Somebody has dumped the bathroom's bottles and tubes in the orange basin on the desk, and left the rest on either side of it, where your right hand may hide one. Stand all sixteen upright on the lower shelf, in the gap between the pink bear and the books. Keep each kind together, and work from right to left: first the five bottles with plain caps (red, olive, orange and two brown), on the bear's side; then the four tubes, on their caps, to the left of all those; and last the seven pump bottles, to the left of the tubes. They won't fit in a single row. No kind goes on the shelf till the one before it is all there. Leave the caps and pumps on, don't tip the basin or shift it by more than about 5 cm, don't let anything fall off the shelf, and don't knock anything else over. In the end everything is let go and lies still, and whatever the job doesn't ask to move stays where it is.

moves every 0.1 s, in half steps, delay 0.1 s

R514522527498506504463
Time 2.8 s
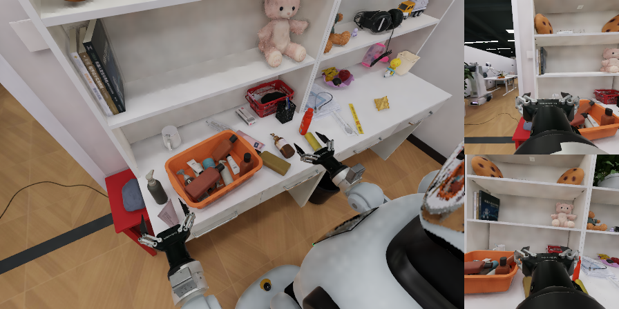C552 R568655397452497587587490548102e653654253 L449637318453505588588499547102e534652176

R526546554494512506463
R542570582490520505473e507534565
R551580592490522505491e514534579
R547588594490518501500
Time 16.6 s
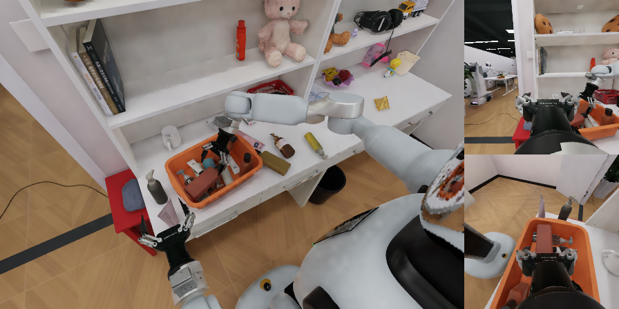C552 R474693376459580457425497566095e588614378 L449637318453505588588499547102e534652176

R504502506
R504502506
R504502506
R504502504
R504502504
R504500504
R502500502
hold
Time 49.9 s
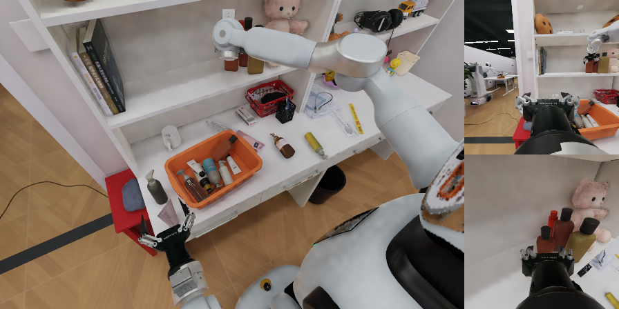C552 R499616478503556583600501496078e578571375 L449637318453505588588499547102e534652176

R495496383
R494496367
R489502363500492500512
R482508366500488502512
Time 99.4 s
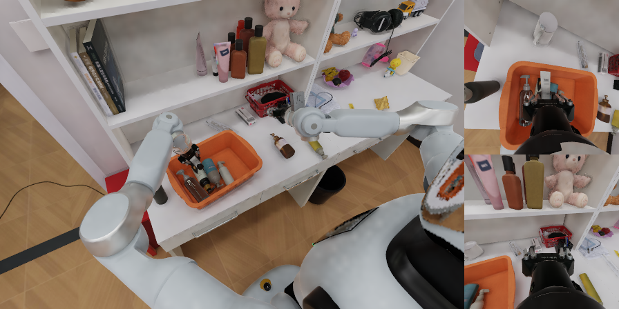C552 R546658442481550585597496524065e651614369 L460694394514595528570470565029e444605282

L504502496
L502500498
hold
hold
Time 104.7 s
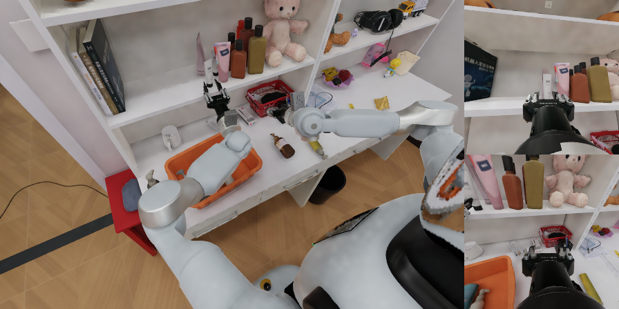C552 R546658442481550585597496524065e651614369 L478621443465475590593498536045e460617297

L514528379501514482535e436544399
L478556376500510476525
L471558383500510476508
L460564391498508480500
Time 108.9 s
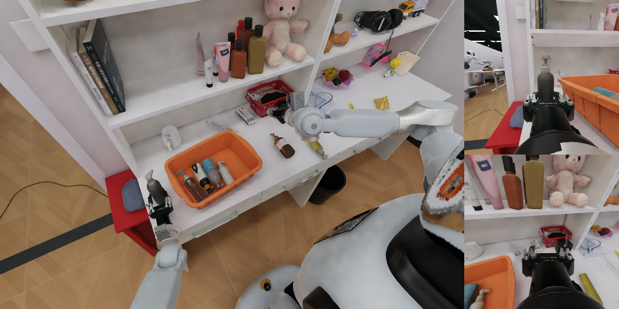C552 R546658442481550585597496524065e651614369 L419701364461508592592499539053e448641219

L502464500
L502440502
L504422506
L503440508e497488482
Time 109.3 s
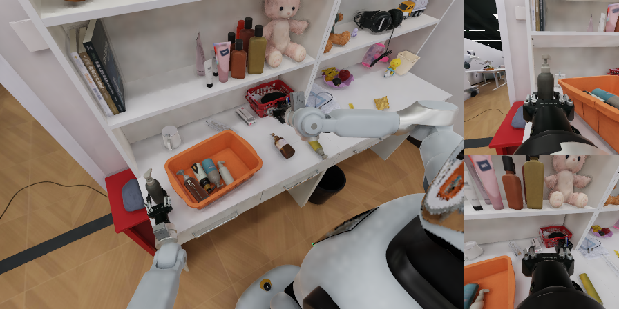C552 R546658442481550585597496524065e651614369 L419696363461510591592499540053e446638217

L505470508e505502490
L506492504
L506490506
L504490506
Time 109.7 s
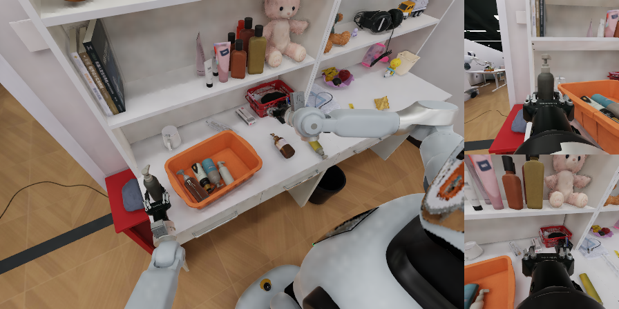C552 R546658442481550585597496524065e651614369 L419692364461509591592499540053e446637215

L504488506
L502490504
L500492504
L500496502
hold
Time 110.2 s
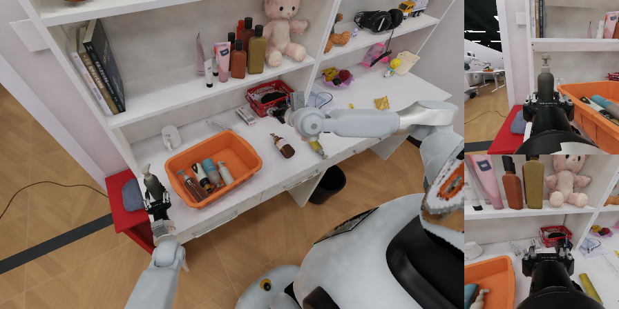C552 R546658442481550585597496524065e651614369 L420691364461509592592499539053e446636215

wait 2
L495466510498504506490
L492432519493508511490
L495392536497508512490
L509380545499508508490
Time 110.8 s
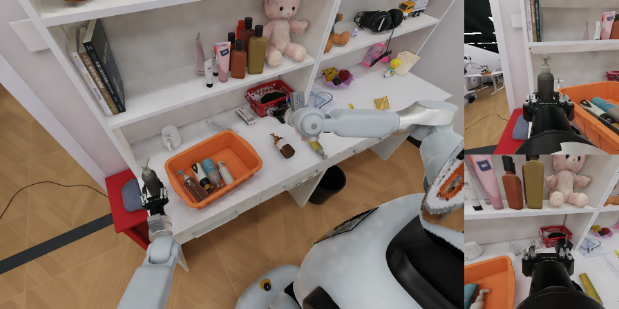C552 R546658442481550585597496524065e651614369 L419682367464510593593504536053e444633215

L530378557504508502490
L537380559506506498490e497502516
L549386564506508494490e502514524
L555388567507508492490
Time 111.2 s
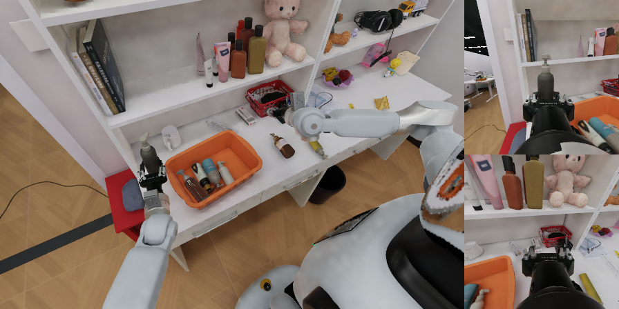C552 R546658442481550585597496524065e651614369 L424659378468508594595505532053e441629218

L559390567507508492490
L563390565507510492490
L565394565504510494490
L565394567504510494490e505520569
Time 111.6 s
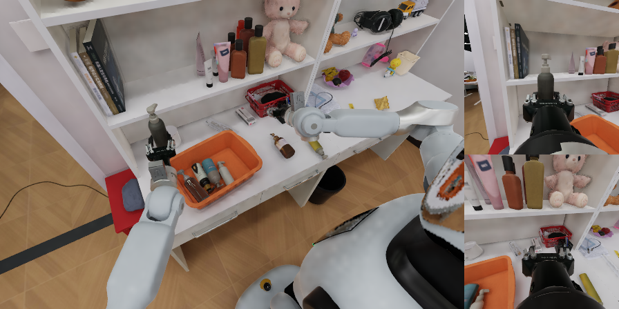C552 R546658442481550585597496524065e651614369 L435638392474506596597500526053e441632227

L567396569502510496490e510522581
L565400569500510496490
L560404579498508500490
L553414586496506502490
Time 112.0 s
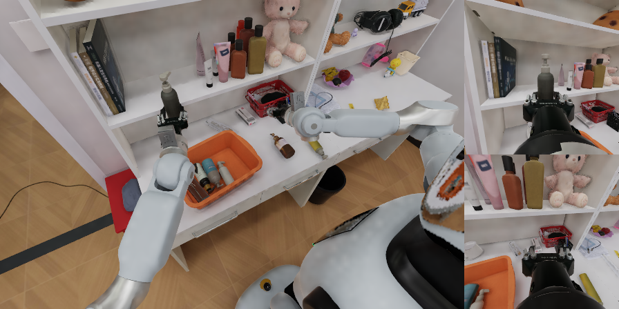C552 R546658442481550585597496524065e651614369 L449617406481506598598497519053e442634244

L526450606496504502490
L500480622496502502490
L472514632494498500490
L464520632
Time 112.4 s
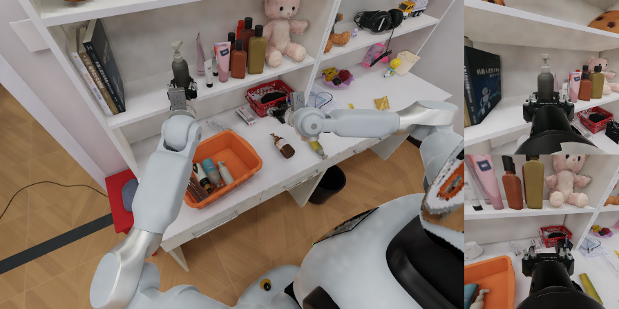C552 R546658442481550585597496524065e651614369 L456606429485507599599499515053e446630268

L459524633
L459524633
L460524621
L457524607496496500490
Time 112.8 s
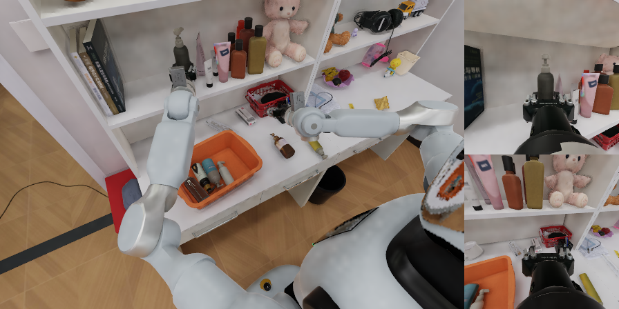C552 R546658442481550585597496524065e651614369 L453607456486507599599498514053e456622290

L459524581496494500490
L465522559496494500490
L473524540
L478520528
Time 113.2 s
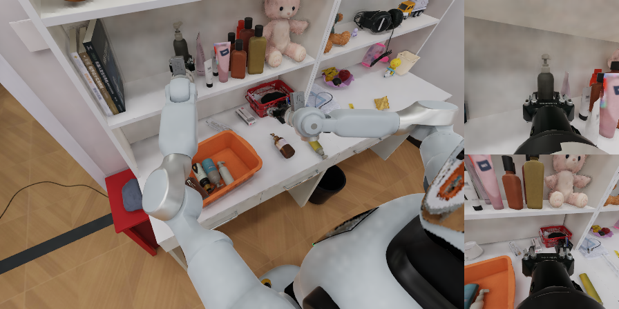C552 R546658442481550585597496524065e651614369 L449610472485508599599498515053e468613304

L480520519
L487520515
L491520507
L492520501
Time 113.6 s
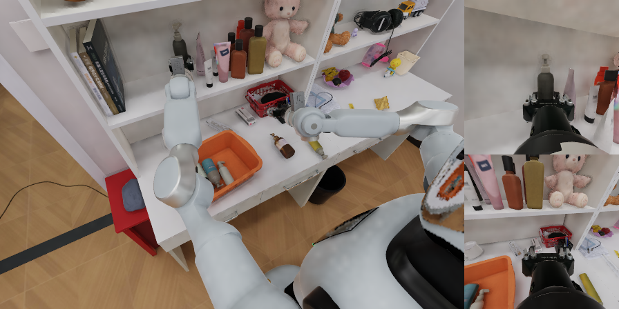C552 R546658442481550585597496524065e651614369 L447613476484508598599498516053e473609309

L494516500
L498518500
L502512500
L500508498
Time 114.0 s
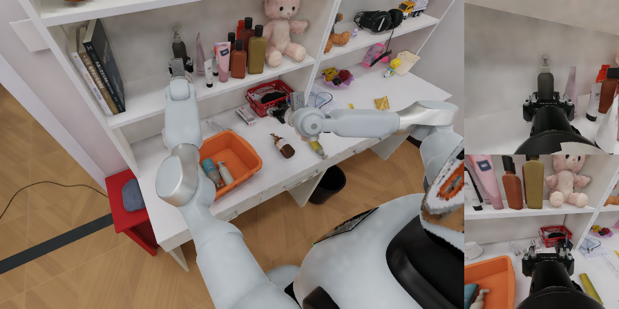C552 R546658442481550585597496524065e651614369 L446614476484508598599498516053e474609310

L500508498
L500508500
L498508500
L496508498
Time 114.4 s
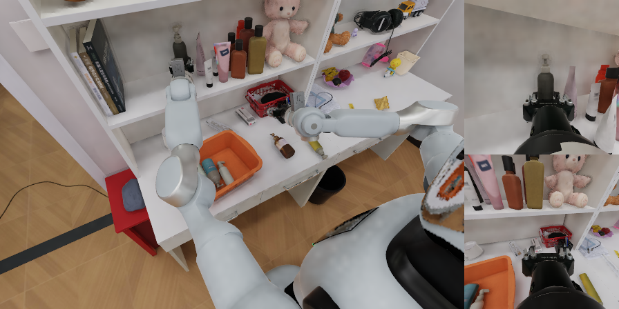C552 R546658442481550585597496524065e651614369 L447614476484508598599498516053e474609310

L496508498
L498508500
L498506500
L496506500
L498506498
L498506498
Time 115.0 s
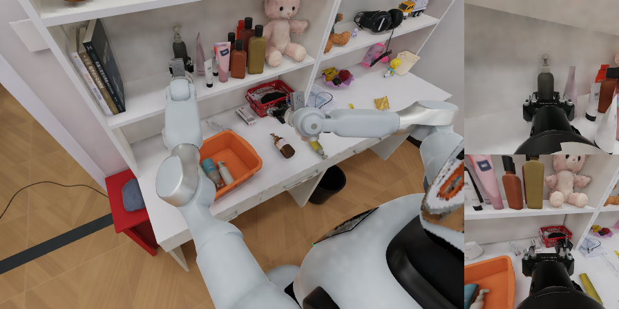C552 R546658442481550585597496524065e651614369 L447614476484508598599498516053e474609310

L498506500
L498506500
L498504500
L498504500
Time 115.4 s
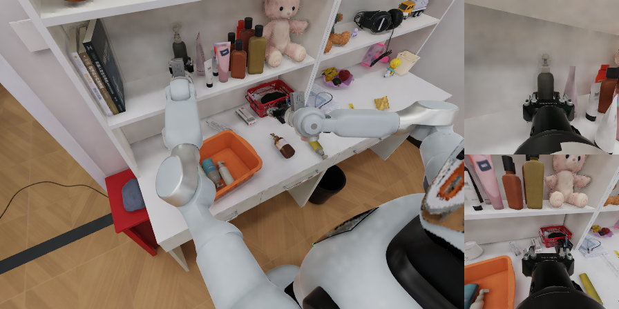C552 R546658442481550585597496524065e651614369 L446614476484508598599498516053e474609310

L498504500
L498504500500500500517
L498504498500500500517
L498504498500500500515
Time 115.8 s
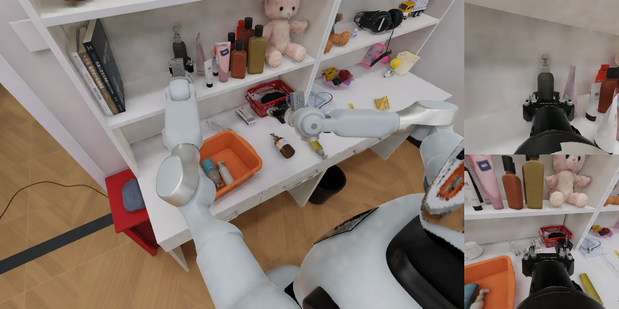C552 R546658442481550585597496524065e651614369 L446615476484509598599498516059e474609310

L504492500502500502505
L508488503
L506490502
L502494502
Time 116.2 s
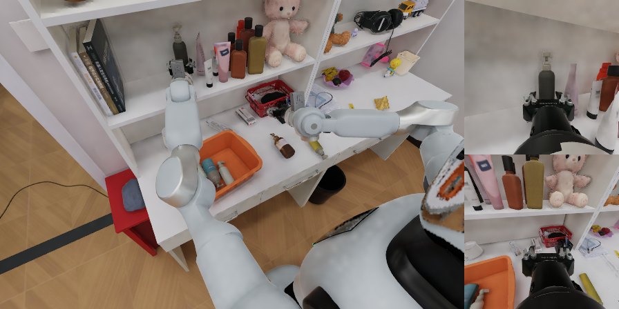C552 R546658442481550585597496524065e651614369 L446616476483509598599499517068e474610309

L505496488
L504500474
L510500453
L521494441
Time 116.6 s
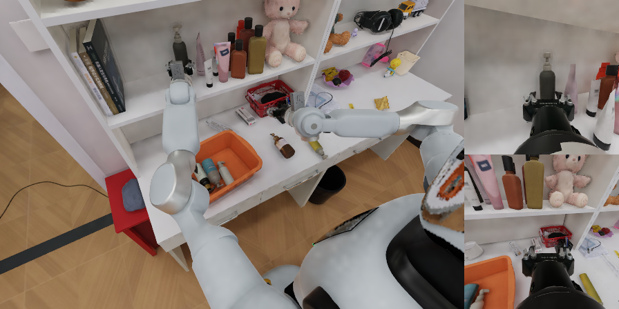C552 R546658442481550585597496524065e651614369 L445616472483509598598499518068e469614305

L529488412
L539484391
L542482375
L550480372502506498500
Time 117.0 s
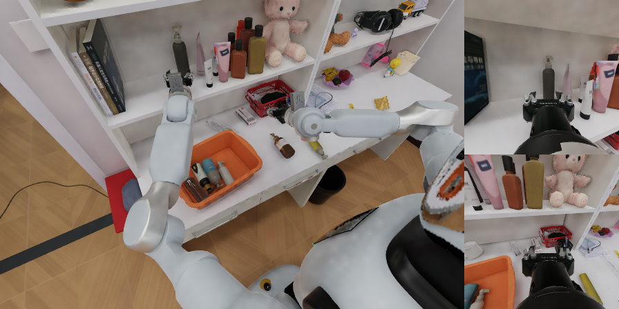C552 R546658442481550585597496524065e651614369 L447616453481510598598499519068e455624287

L547482367502506498500
L541482367
L524498370502496500500
L508510372504490500500
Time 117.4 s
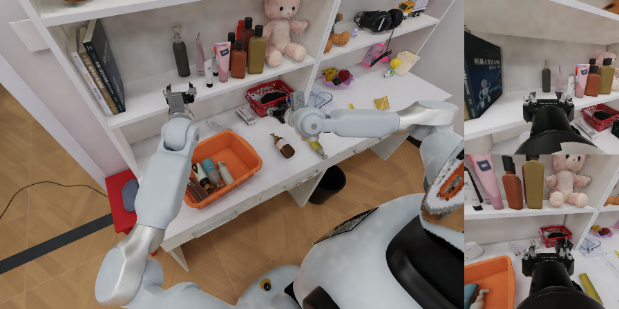C552 R546658442481550585597496524065e651614369 L452615426482509598598499519068e446632264

R504528498489500487520 L483534382502484500500
R510558495476498476520e477492516 L457548390500476500500
R507578491468498471515e462494521 L442558399496472500500e512534421
R511590485464498467500 L437562405496470500500e518536429
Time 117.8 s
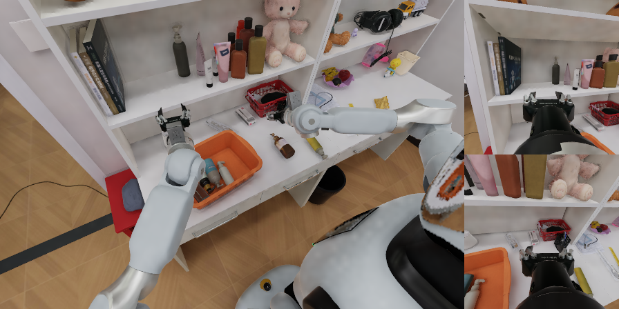C552 R549667441487561578596487526082e649614371 L444623403467509594594499533068e444637245

R516600477461498463500 L433562406496468500500
R522602474457498460500 L431564406494468502500
R529600468457500460500 L433562404494470502500
R535598467457502460500e428488528 L431564404494470500500
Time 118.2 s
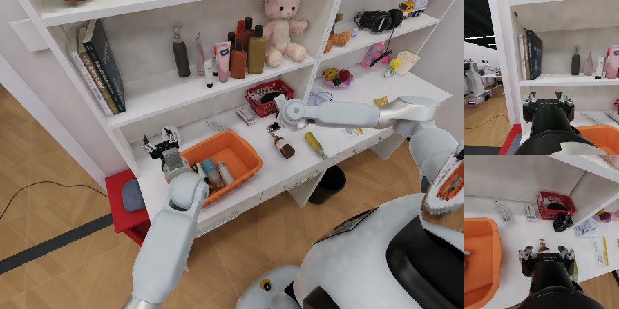C552 R556688434507583556590470533085e639614375 L429636383446512583584501554068e447642232

R533582464459502463500e423464532 L433564402492468499500e522520450
R532560472463500465500 L434562400492466499500e526524454
R515528491481500480500 L441558405494468500500
R501502508499500492500 L445552411496470500500
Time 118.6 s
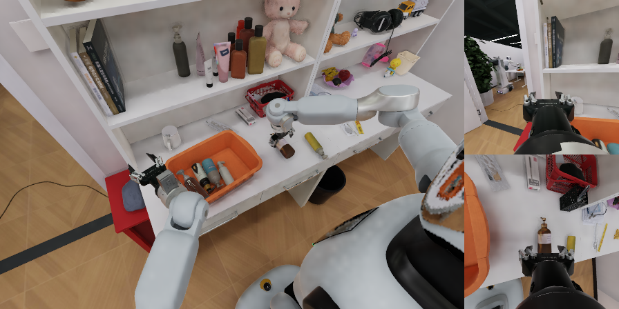C552 R564704426528591530582461542085e626608380 L415649363428516568569504572068e450645222

R492498501e483470507 L466530447498482500500
R488500497e483472507 L487510483
R492496501 L496498498
R490500497
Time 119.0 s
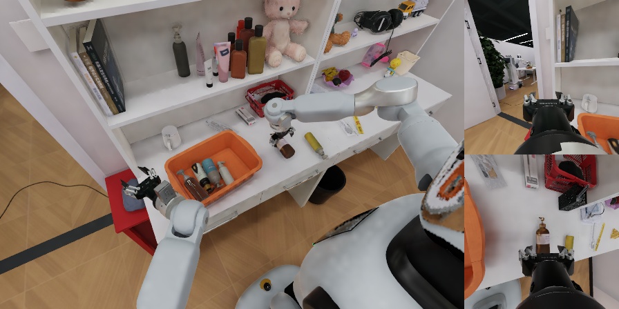C552 R565704427531590530581459542085e623603382 L410654355422517560561505579068e452646218

R492502497
R496500500
hold
hold
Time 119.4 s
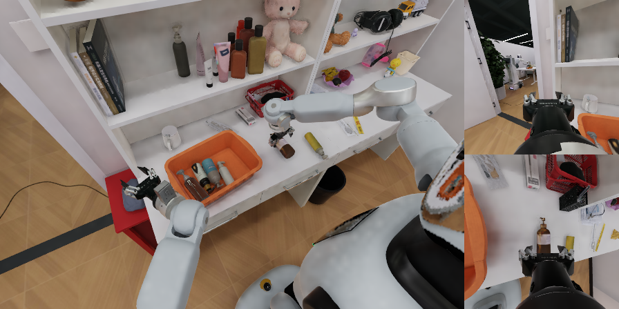C552 R564704426530590530581459542085e622603382 L410654354422517560561505579068e452646218

hold
hold
hold
R506522504
R513542509
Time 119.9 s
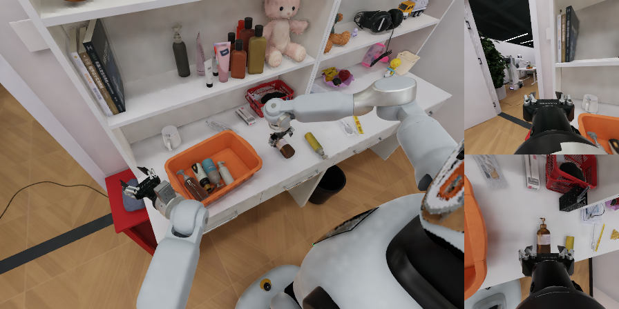C552 R564704427530591530581459542085e622603382 L409654354422517560561505579068e452646218

R521552510
R519546510e490488503
R515538509e486476505
R517528515
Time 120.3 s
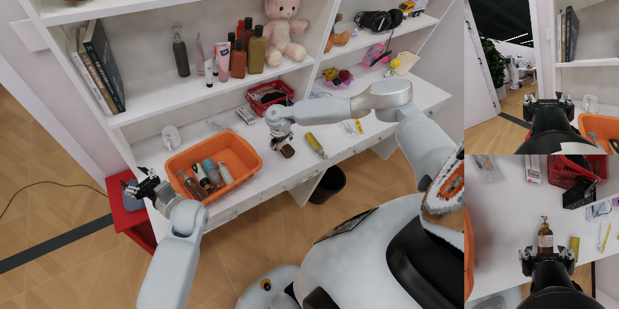C552 R566713428530591529581460543085e621604382 L409654354422517560561505579068e452646218

R515526513
R513528509
R510528505e482480505
R510524505e479474506
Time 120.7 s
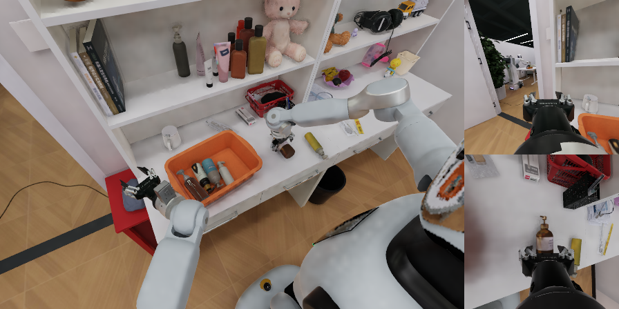C552 R568718431530591530581459542085e620604382 L409654354422517560561505579068e452646218

R507506511500498498460
R506500506500498500460
R502500502500498500460
R504500500500500500460
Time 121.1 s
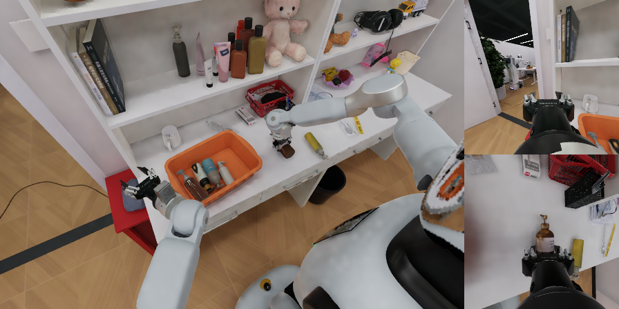C552 R569721431530591530581460543059e617601383 L409654354422517560561505579068e452646218

R504500500500500500460
R504500500500500500460
R504482500
R504464500
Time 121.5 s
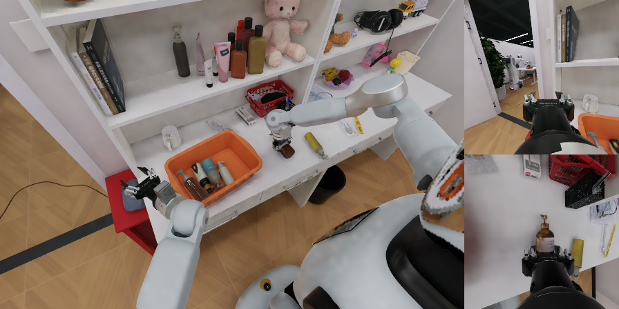C552 R569720431530591530580460544059e617600383 L409654354422517560561505579068e452646218

R506442506
R503430508e510444501
R501452508e504456502
R503478510
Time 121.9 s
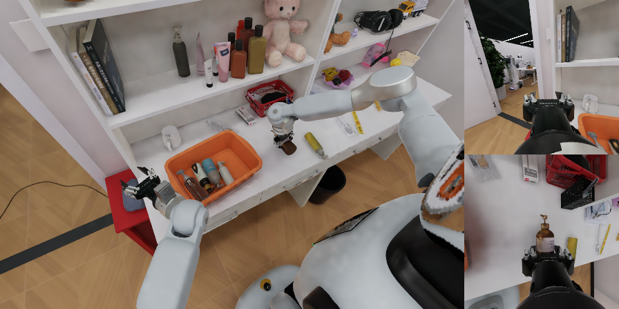C552 R569711431529591529581460544059e619594383 L409654354422517560561505579068e452646218

R504498502
R504500502
R504500502
R504498502
R504498502
R504498502
R504498504
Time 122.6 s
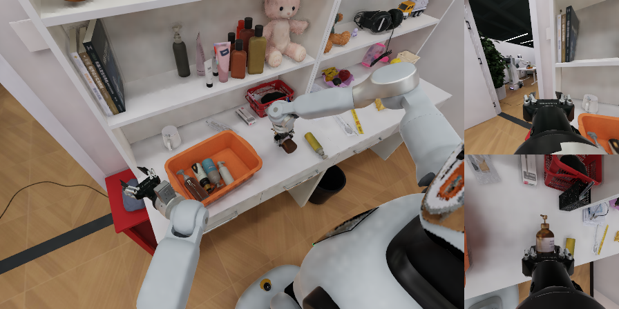C552 R569710431529591529580460544059e619592383 L409654354422517560561505579068e452646218

R502500502
R500500502
hold
R470478504513496507490
R440458503527492512490
R406434495533482519490
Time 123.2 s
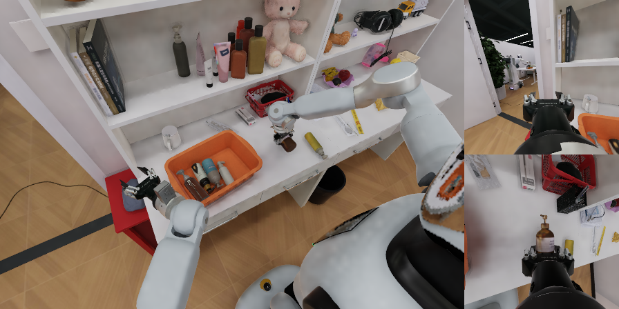C552 R567707433527589537581459541059e620591383 L409654354422517560561505579068e452646218

R392422492534478521490e492464499
R389414487534478525490e492464499
R387412487534476525490
R381412477532476527490
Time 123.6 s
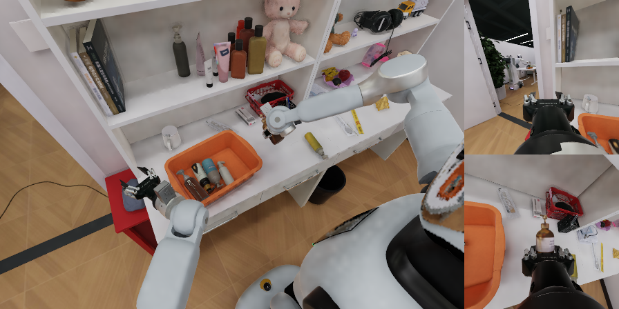C552 R550693435510581558583460540059e620586383 L409654354422517560561505579068e452646218

R381406477532478529490
R384402475530478530490
R386402473528478532490
R388400471527480534490
